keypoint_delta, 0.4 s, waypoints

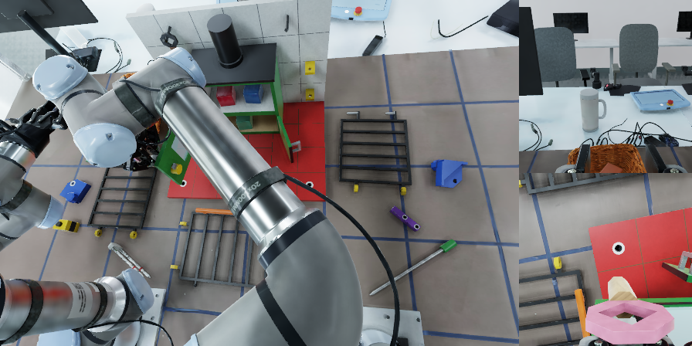R -370 599 310, 0 100 0, 24 0 97, 21. L -640 530 468, 10 26 96, 99 0 -10, 46. Camera 895, -15 91 38, 99 16 0

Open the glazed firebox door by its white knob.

R500487499497499484505499516 L500500500496500500505500500
